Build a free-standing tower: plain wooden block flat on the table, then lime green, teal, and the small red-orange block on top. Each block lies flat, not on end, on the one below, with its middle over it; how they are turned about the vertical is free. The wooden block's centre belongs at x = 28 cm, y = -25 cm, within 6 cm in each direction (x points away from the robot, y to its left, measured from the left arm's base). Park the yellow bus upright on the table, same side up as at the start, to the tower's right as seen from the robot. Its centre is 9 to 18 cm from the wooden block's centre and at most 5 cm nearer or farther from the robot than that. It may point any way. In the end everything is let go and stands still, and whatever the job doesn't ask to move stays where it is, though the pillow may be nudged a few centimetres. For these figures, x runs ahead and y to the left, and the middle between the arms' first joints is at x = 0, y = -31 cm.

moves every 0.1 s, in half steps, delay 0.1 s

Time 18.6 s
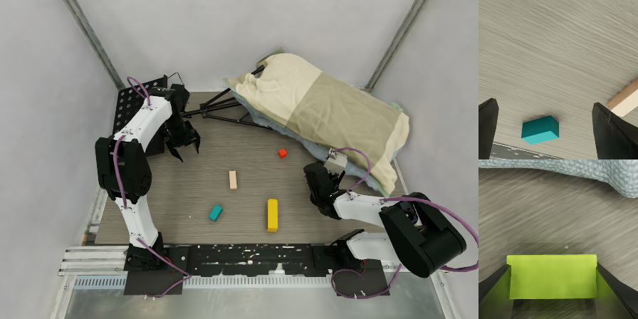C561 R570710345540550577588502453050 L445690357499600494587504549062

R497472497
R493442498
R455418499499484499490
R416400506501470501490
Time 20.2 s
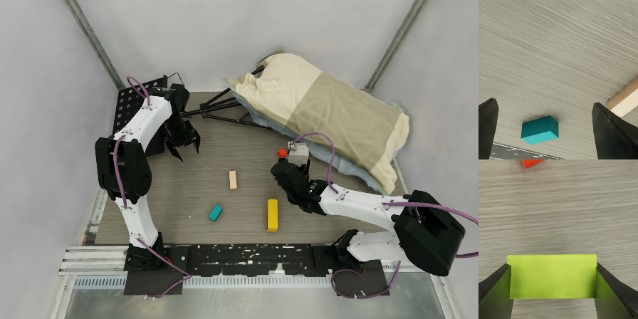C561 R534697344506553585600498494050 L445690357499600494587504549062

R409472513507476507490
R408474511507474507490
R391476511507470507490
R406474510506476509490
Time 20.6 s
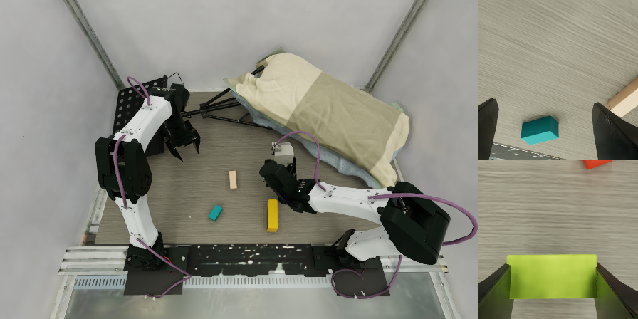C561 R524697344497553585600498505050 L445690357499600494587504549062

R405472511507476510490
R402474511507474510490
R387476509506468509490
R407478507506474509490
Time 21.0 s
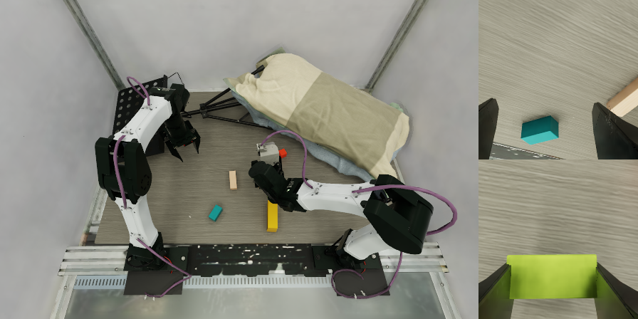C561 R511698344485553583598498519050 L445690357499600494587504549062

R405478508506474509490
R405478508507474510490
R399480508507472510490
R405482505505474511490
